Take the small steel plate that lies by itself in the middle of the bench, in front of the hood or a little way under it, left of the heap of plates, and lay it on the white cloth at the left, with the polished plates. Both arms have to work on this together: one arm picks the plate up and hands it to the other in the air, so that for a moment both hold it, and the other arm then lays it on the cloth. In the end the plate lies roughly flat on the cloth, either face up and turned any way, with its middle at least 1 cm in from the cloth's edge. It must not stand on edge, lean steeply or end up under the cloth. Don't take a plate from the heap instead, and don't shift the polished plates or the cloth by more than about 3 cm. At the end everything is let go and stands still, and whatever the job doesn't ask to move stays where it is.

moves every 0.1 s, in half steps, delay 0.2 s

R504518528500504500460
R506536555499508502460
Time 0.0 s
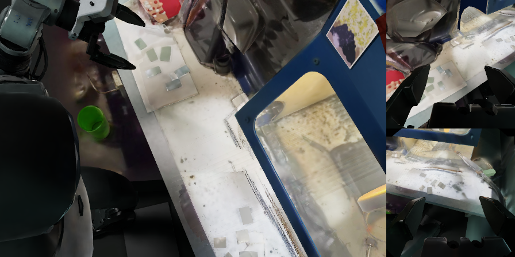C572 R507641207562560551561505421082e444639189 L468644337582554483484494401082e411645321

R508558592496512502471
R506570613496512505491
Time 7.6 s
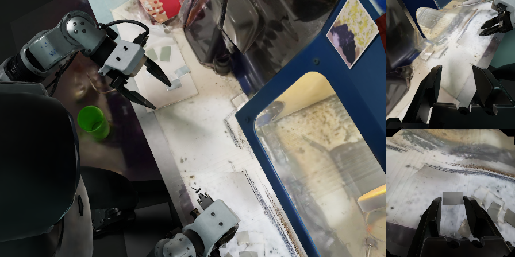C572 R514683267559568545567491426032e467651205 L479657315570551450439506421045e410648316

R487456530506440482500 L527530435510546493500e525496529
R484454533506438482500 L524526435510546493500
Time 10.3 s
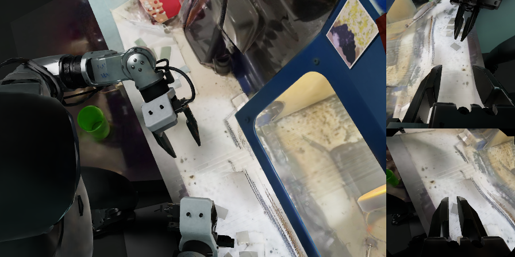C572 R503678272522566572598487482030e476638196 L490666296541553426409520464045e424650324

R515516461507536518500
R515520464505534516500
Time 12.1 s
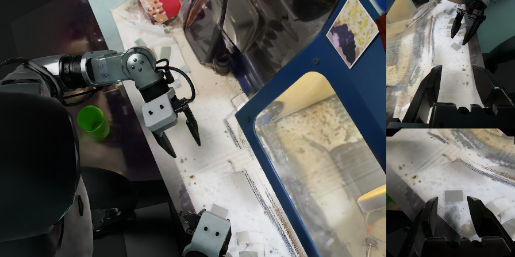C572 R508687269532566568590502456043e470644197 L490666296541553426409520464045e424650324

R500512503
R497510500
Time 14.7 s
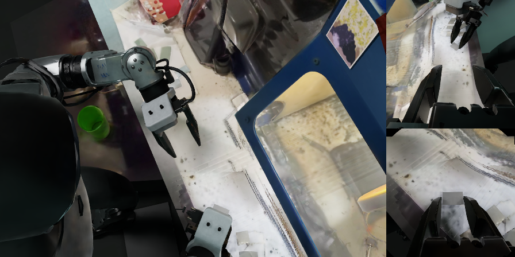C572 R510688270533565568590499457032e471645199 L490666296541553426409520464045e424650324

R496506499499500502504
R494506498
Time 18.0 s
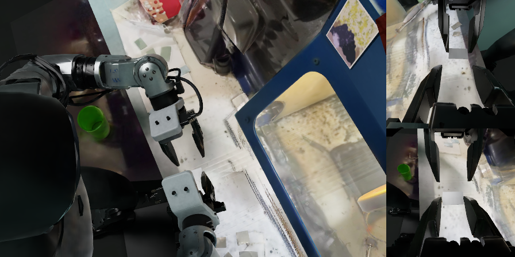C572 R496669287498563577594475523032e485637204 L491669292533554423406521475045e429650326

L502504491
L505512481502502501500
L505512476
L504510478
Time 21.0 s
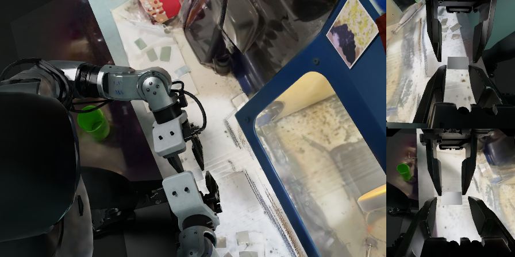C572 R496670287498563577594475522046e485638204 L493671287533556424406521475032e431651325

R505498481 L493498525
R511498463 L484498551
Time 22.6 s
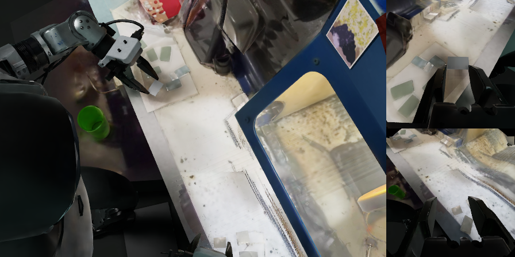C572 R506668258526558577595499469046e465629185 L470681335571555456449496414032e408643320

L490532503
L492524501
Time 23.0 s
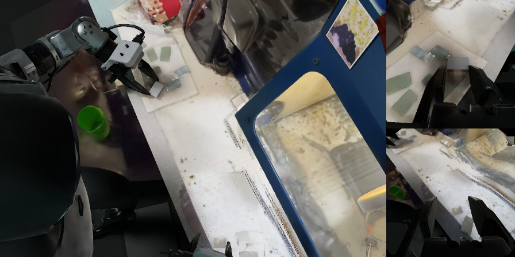C572 R506668258526558577595500468046e465629185 L470687336571556456450497414032e410645320

L495506504
L496504502
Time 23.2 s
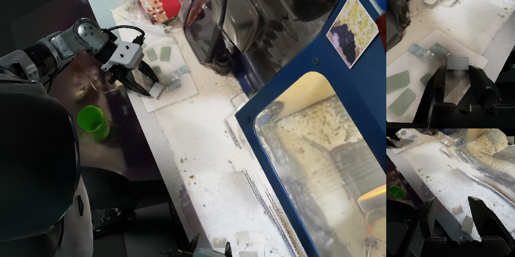C572 R506669258526558577595500468046e465629185 L470687336571556456450497414032e410645320

L496504502
L496504502
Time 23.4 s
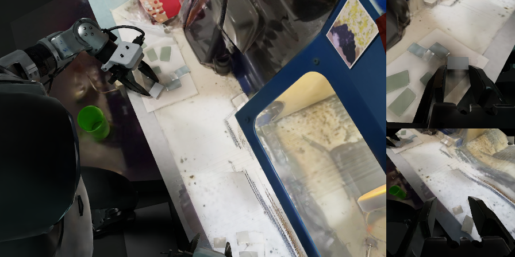C572 R505669258526558577595500468046e464629185 L470687336571556456450497414032e410645320

L496502502
L497502500
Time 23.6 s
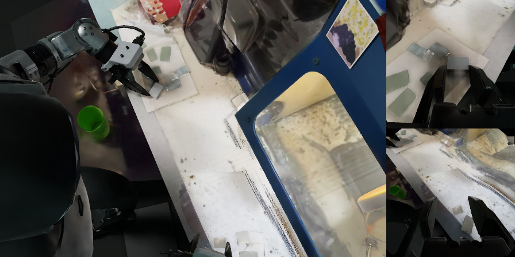C572 R505669258526558577595500468046e464629185 L470688336570556457450497414032e410645320

hold
hold
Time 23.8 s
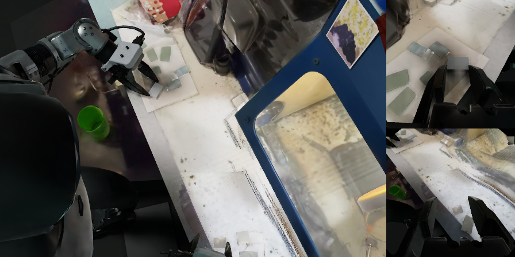C572 R505669258526558577595500468046e464629185 L469688336570556457450496414032e410645320

L497500500500498500514
L499500502500498500511
L500498500500500500507
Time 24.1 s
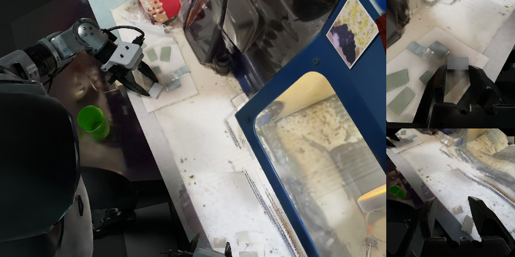C572 R505669258526558577595500468046e464629185 L469688336570556457450496414035e410645320

hold
hold
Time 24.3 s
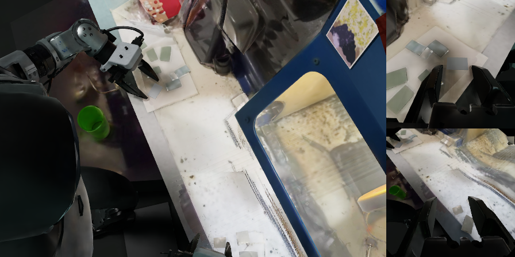C572 R505669258526558577595500468046e464629185 L469688336570556457450496414043e410645320

hold
L500484503
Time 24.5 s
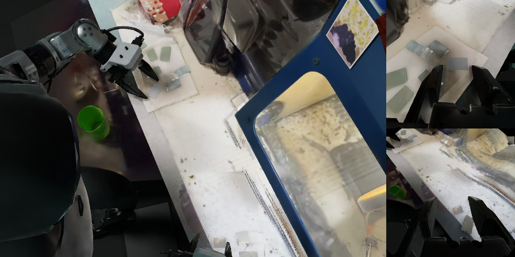C572 R505669258526558577595500468046e464629185 L469688336570557457450496414043e410645320

L498470503
L485444509
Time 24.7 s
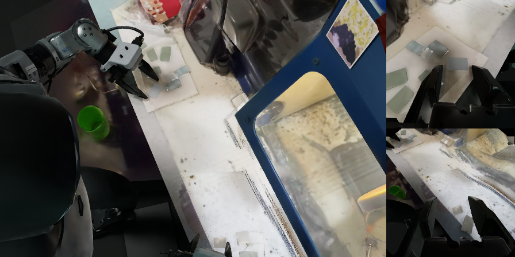C572 R505669258526558577595500468046e464629185 L469687336570557457450496414043e410645320

L476424515
L471426518
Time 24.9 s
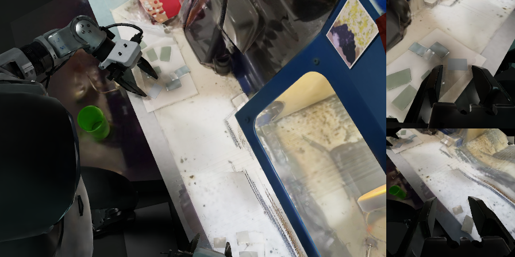C572 R505669258526558577595500468046e464629185 L468684337570557457450496414043e408642321

L473438519
L485464513
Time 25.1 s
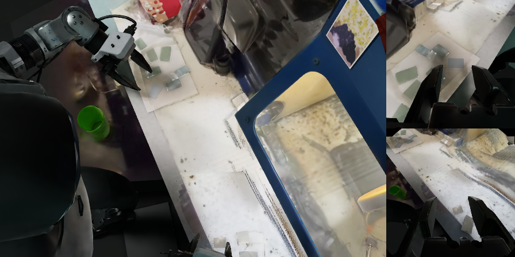C572 R505669258526558577595500468046e464629185 L465677338569558457450496414043e405639321

L494482508
L499494502
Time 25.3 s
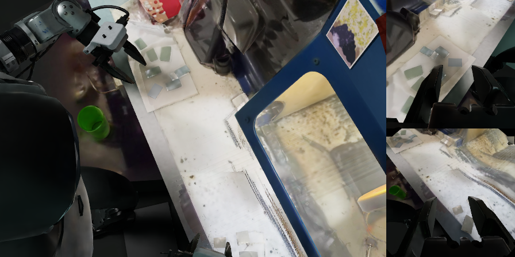C572 R505669258526558577595500468046e464629185 L463674340570557457450496414043e404637321

hold
hold
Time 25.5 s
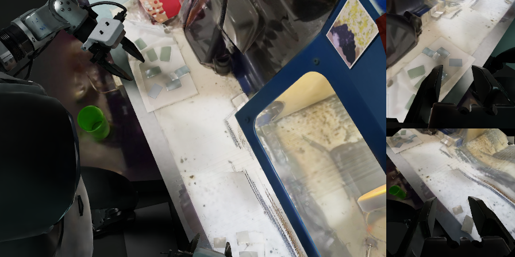C572 R505669258526558577595500468046e464629185 L463673340570557457450496414043e404637321

hold
hold
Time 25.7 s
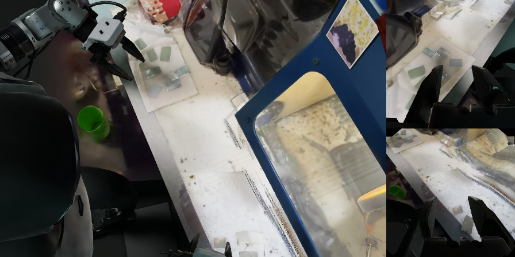C572 R505669258526558577595500468046e464629185 L463673340570556457450496414043e404637321

hold
hold
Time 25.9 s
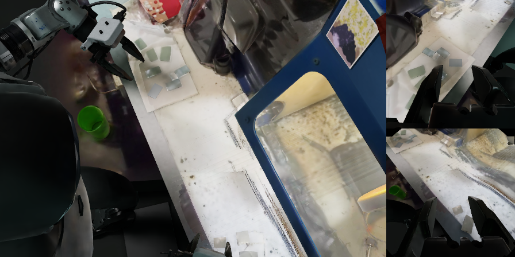C572 R505669258526558577595500468046e464629185 L463673340570556457450496414043e404637321

hold
hold
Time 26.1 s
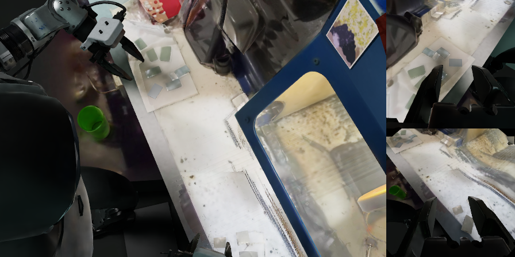C572 R505669258526558577595500468046e464629185 L463673340570556457450496414043e404637321

hold
hold
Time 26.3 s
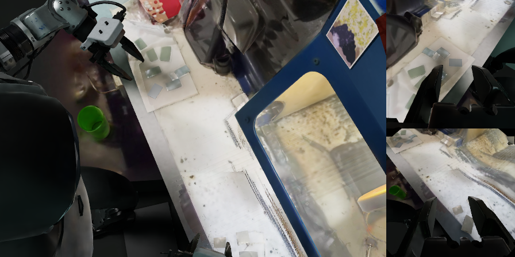C572 R505669258526558577595500468046e464629185 L463673340570556457450496414043e404637321

hold
hold
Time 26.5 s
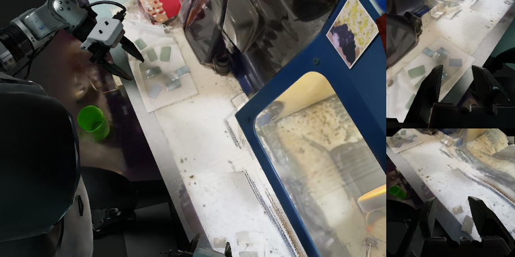C572 R505669258526558577595500468046e464629185 L463673340570556457450496414043e404637321

hold
hold
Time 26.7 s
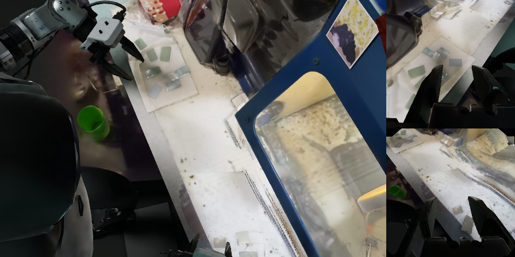C572 R505669258526558577595500468046e464629185 L463673340570556457450496414043e404637321

done
